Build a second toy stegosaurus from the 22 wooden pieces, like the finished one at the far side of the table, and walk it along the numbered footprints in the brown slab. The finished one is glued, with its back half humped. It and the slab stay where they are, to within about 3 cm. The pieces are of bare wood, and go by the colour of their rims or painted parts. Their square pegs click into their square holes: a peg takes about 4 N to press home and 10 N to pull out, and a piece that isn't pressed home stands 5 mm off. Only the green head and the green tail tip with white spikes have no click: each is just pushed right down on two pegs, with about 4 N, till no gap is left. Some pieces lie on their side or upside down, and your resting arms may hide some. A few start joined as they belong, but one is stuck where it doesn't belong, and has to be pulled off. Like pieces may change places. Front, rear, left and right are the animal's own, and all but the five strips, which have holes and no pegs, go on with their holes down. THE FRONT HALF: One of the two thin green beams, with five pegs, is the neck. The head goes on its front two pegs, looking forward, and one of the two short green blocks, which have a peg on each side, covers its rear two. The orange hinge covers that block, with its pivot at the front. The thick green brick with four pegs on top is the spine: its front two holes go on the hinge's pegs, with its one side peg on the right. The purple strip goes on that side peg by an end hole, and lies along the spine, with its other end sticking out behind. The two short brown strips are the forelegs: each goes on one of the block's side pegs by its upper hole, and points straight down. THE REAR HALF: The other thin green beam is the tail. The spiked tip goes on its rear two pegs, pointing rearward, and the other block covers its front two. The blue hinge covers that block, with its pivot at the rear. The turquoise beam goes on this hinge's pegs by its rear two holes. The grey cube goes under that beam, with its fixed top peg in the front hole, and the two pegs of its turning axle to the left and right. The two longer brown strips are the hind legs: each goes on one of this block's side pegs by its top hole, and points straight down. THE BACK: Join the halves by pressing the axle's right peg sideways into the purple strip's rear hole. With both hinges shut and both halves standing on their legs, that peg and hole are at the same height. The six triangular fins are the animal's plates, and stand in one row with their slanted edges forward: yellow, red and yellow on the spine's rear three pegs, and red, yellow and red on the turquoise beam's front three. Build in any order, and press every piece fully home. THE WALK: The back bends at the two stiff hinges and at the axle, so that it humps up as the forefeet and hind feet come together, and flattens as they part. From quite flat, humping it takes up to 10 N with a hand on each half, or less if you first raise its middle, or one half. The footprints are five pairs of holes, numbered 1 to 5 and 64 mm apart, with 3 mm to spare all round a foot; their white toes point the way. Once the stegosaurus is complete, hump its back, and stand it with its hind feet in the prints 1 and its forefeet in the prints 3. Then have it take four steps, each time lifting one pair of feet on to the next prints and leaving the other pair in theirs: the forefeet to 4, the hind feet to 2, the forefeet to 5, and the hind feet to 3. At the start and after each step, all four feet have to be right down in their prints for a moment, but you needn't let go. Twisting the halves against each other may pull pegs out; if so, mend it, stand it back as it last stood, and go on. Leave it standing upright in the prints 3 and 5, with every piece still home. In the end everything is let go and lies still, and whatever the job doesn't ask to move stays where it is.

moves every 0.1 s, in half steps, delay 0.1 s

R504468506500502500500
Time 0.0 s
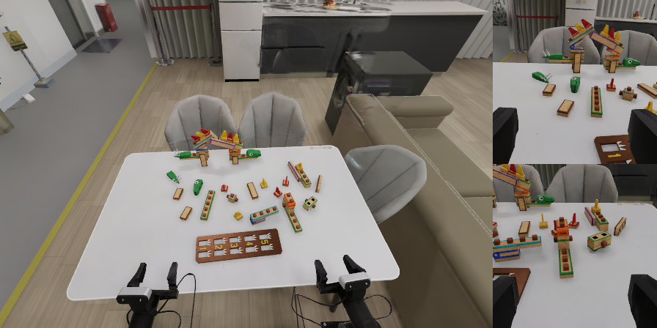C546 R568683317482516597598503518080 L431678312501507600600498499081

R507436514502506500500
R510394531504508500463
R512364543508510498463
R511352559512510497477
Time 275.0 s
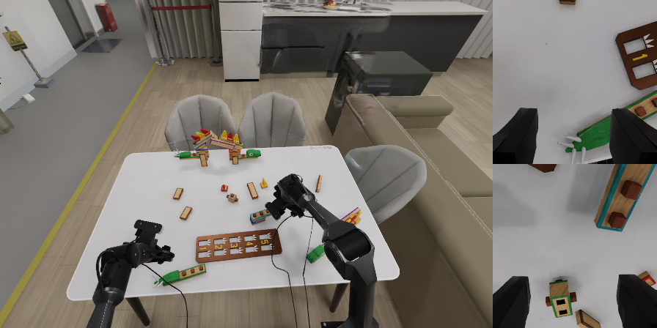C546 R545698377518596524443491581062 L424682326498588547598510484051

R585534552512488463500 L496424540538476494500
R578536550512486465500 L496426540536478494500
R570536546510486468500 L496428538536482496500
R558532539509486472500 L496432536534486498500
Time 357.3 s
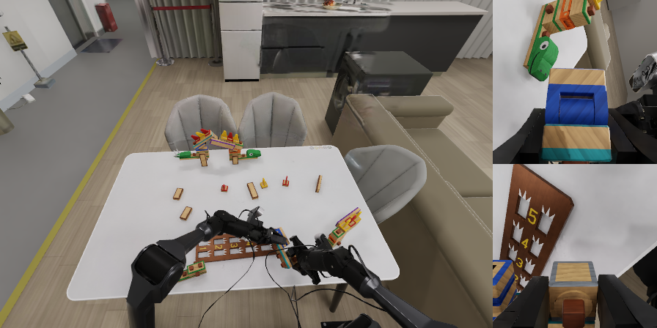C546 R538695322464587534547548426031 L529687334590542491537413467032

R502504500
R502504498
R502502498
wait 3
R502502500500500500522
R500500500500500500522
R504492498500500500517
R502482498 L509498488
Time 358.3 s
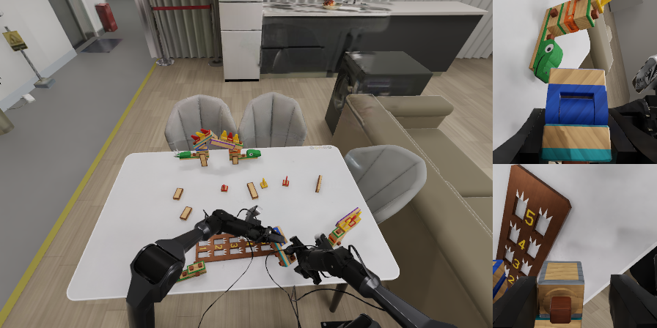C546 R538696322465588533549547427051 L527687336590543492538414467032

R506470492 L511496489
R511458489 L508496490
R511450489 L506496494
R511446489504504504500 L504496496
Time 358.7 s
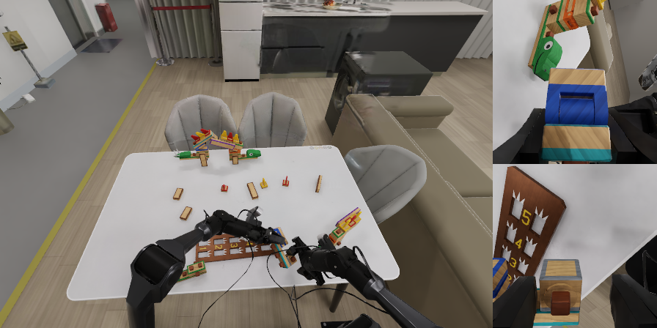C546 R541693320466588532549546426051 L528687334590543491538414466032

R514442499510498501500 L482496497490494499490
R517436511516494499500 L458494498484486501490
R523438525524486493500 L438496503472478505490
R524442535531480488500 L430498506466474508490
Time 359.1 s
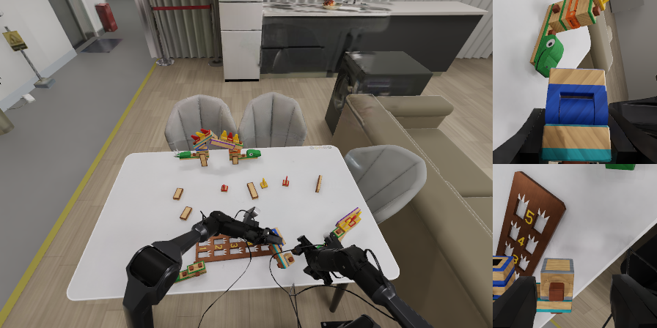C546 R545686319468588534554547430051 L523686334590543494540412474032

R526444541533476484500 L431500509460474508490
R528444543535476482500 L432502505459474510490
R528442543533476480500 L434506503457474510490
R530442542533476478500 L436506501457474510490
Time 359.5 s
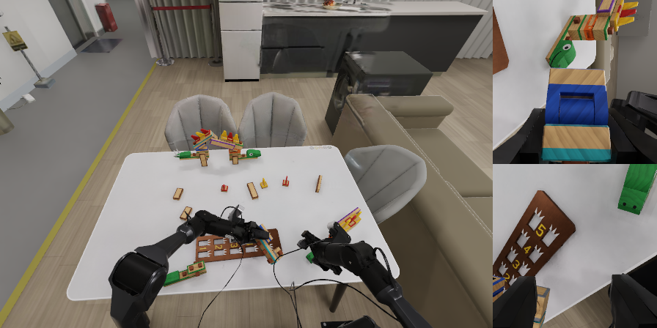C546 R551681325473587542570548446051 L512684337589546501546411499032

R532440542533476478500 L436508501458474508490
R534440540533476476500 L436510499458474508490
R534438538531476474500 L438512497458472508490
R536438538531476474500 L438512497456472508490
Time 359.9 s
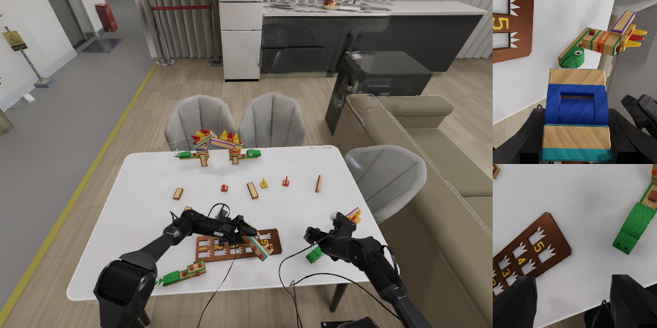C546 R557675330480585549584541464051 L501683337587550505547415524032

R538438536531478472500 L440514495456470508490
R538440534530478469500 L440514493456470508490
R540442532530480469500 L442516491458470508490
R543442530528480469500 L442518491458468508490
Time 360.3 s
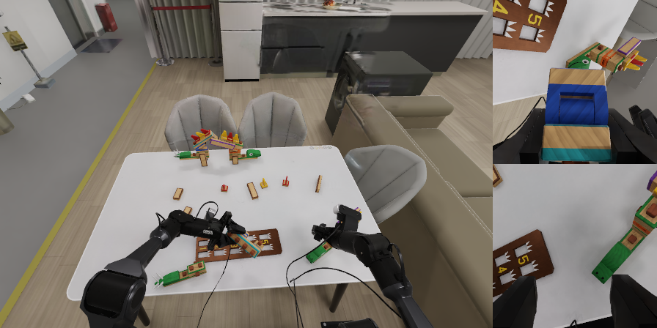C546 R565670334488583555594527480051 L492682337584554509544424549032

R541448528528480469500 L442522491456468506490
R539452528526482469500 L442524489456466506490
R533462526525484473500 L444526489456466506490
R529464527525486477500 L447526487456466506490
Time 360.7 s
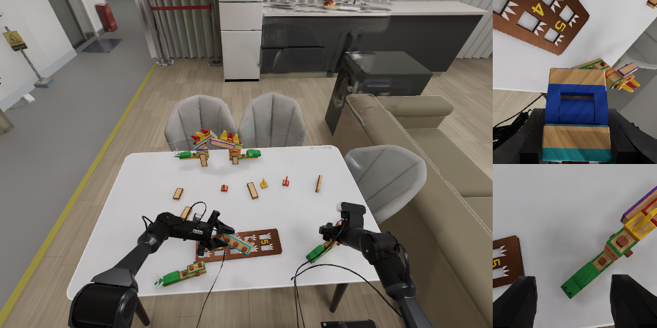C546 R572668336495581558599510493051 L483681335580558513534437569032

R523474525525490481500 L447528487456466504490
R519486521521492483500 L447530485456464504490
R513498519519494489500 L447534483456464504490
R507502518518496495500 L449536483456462504490
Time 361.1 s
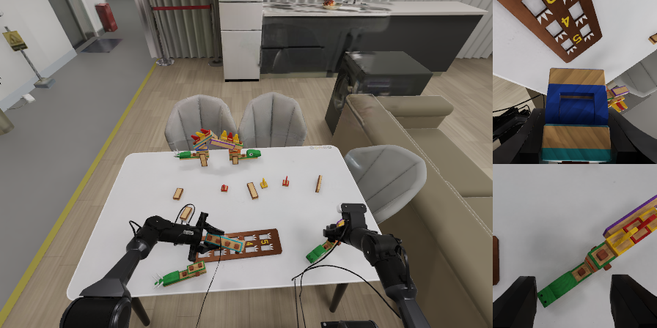C546 R576669337500579561600499500051 L475682333577562517520452585032

R501492518518498501500 L449538481458462504490
R497480518518500503500 L451540481458462502490
R495472518518502505500 L451544480456462502490
R493470516518504507500 L453546480456462502490
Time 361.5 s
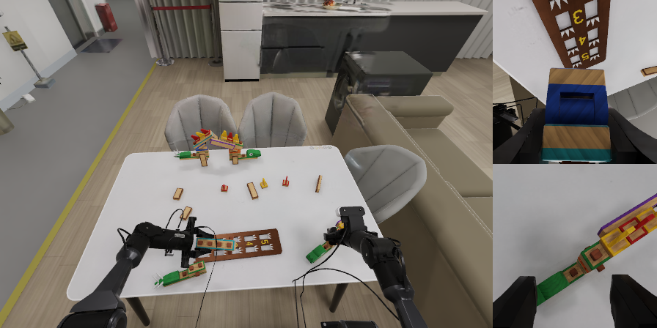C546 R577672337501579562600496502051 L467684329572566521502468595032

R493472516516504507500 L455550478456462500490
R491472516516502507500 L455554476458462500490
R493476514514502505500 L461558476460466500490
R494482510510502504500 L465558478464470500490
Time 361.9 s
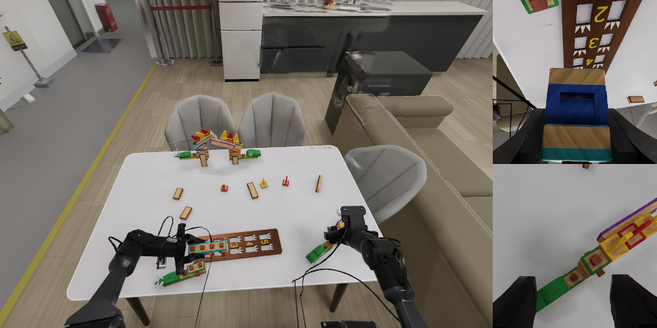C546 R577670338501576565600497501051 L461688325569569523483484597032

R496488506506500504500 L471560483468474500490
R498494504 L473562487472476501490
R500496502 L476564491476480501490
L482562495480486501490
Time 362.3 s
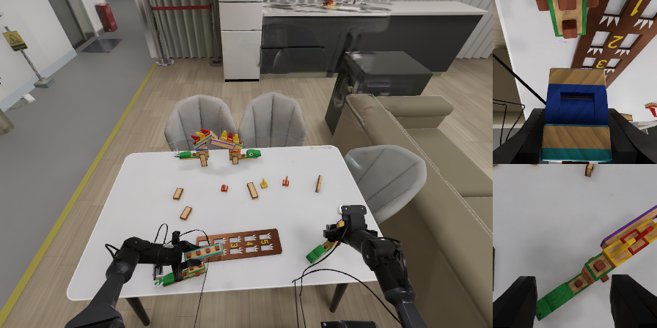C546 R576669339500574567600500501051 L458693323567571523473494596032

L486556497484490501490
L490552499486492501490
L490550499486494499490
L490550499486494499490
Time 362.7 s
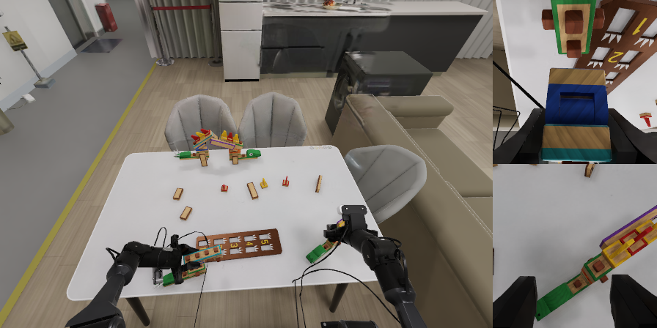C546 R576669339500574567600499501051 L457696323565572524470495595032

L492546498488496499490
L492546498488496501490
L492548498486496499490
L492546496486496499490
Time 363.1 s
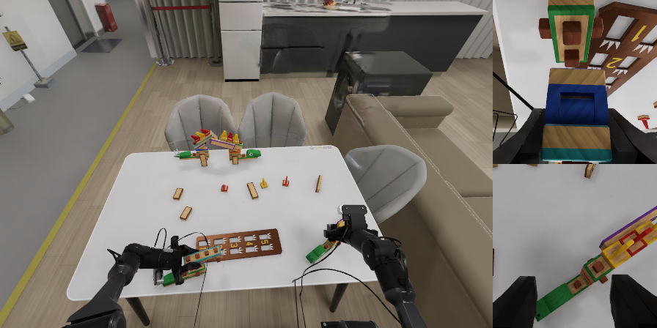C546 R576669339500574567600499501051 L457699323565571525469495595032

L494542496486498499490
L494536494486498501490
L494534494486498501490
L494532492486498499490
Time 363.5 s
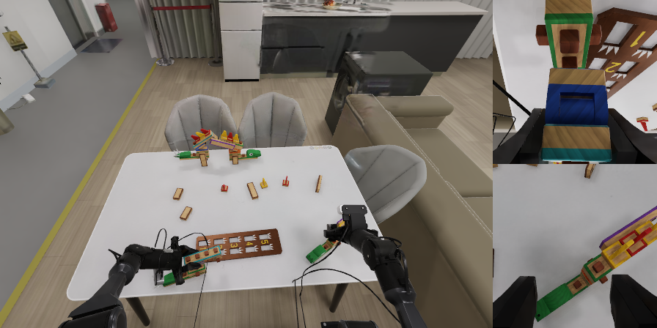C546 R576669339500574567600499501051 L456700323565571526468495595032

L494532492486498499490
L496526492488500499490
L496518494492500502490
L498510496
